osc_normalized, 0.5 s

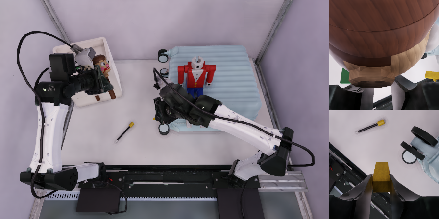R 194 25 281, 48 59 -65, 60 -76 -24, 23. L 284 227 361, 70 -40 -58, -23 -91 35, 20. Camera -198 -24 971, 52 4 -85, 1 -100 -4

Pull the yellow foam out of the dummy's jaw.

[-0.059, 0.247, -0.219, -0.043, -0.118, -0.006, 1.00, -0.105, 0.301, -0.023, 0.116, -0.052, 0.102, 1.00]
